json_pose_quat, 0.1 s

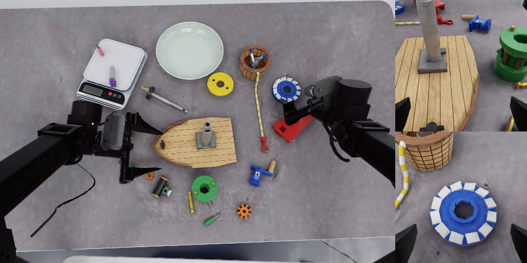R 484 -262 50, 69 31 -65, 41 -91 1, 87. L 322 112 78, -1 -91 -42, -100 1 1, 88. Camera 148 13 748, 32 0 -95, 0 -100 0
{"right": {"position": [0.484, -0.262, 0.050], "rotation": [0.085, -0.889, -0.192, -0.407], "gripper": 0.087}, "left": {"position": [0.322, 0.112, 0.078], "rotation": [0.384, 0.597, -0.597, 0.375], "gripper": 0.088}}

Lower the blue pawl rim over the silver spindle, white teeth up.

{"right": {"position": [0.486, -0.261, 0.051], "rotation": [0.087, -0.886, -0.194, -0.412], "gripper": 0.088}, "left": {"position": [0.323, 0.112, 0.078], "rotation": [0.383, 0.597, -0.597, 0.375]}}
